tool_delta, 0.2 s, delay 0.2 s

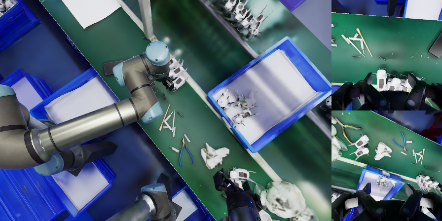R 246 610 -143, 23 89 40, -87 0 50, 87. L -7 804 269, 4 100 4, -68 0 74, 88. Camera 1014, 1 99 15, 100 -1 0

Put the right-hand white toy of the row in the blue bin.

L480462553500506503500
